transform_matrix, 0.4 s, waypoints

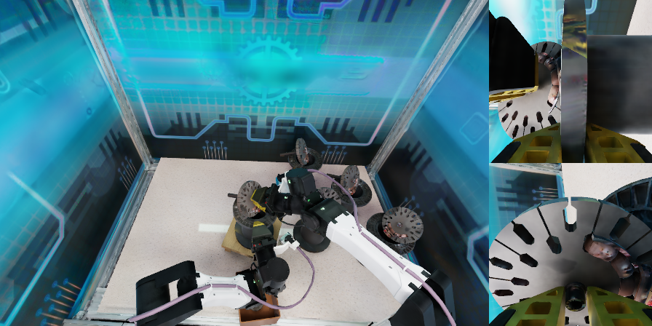R 353 23 280, 39 78 -50, -9 -50 -86, 14. L 292 14 226, 96 28 0, 0 0 -100, 13. Camera -59 43 895, 68 3 -73, 5 -100 1
right matrix: 0.918 -0.091 0.386 0.353 -0.377 -0.503 0.778 0.023 0.124 -0.859 -0.496 0.280; gripper: 0.014
left matrix: 0.277 0.003 0.961 0.292 -0.961 -0.004 0.277 0.014 0.005 -1.000 0.002 0.226; gripper: 0.013

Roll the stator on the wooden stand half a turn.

right matrix: 0.864 -0.311 0.395 0.352 -0.493 -0.373 0.786 0.021 -0.098 -0.874 -0.476 0.284; gripper: 0.000
left matrix: 0.261 -0.007 0.965 0.292 -0.965 0.018 0.261 0.013 -0.019 -1.000 -0.002 0.220; gripper: 0.000
